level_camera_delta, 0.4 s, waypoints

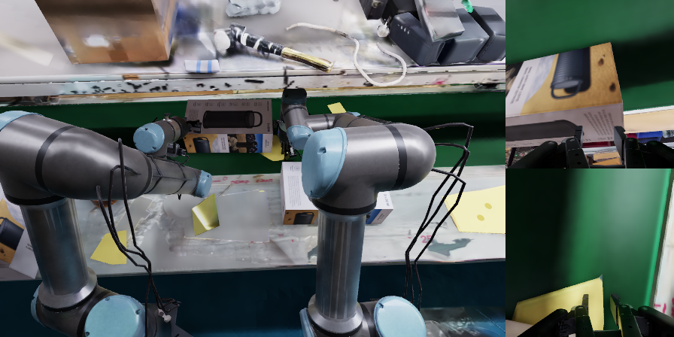R 125 964 707, 0 100 0, 23 0 -97, 32. L -224 841 767, 19 61 76, -97 0 25, 44. Camera 972, 0 83 56, 100 0 0

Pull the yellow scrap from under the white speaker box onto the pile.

R501507500500499500499 L500501500500500500499
